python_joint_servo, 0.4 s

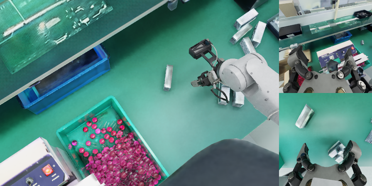R joints -95 -50 96 -111 -51 12 73, 372 -392 101, 40 -1 -92, -4 -100 0, 119. L joints 90 -55 -154 -122 1 -29 -80, 354 453 505, 90 -34 -26, -36 -93 -1, 121. Camera 199 25 1060, 25 -18 -95, -59 -81 0
right.servo_j([-1.650, -0.866, 1.682, -1.935, -0.896, 0.212, 1.272])
right.gripper.move(0.119)
left.servo_j([1.574, -0.964, -2.688, -2.121, 0.024, -0.506, -1.401])
left.gripper.move(0.121)

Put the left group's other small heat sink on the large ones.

right.servo_j([-1.250, -0.828, 1.331, -1.621, -0.823, -0.341, 1.196])
right.gripper.move(0.120)
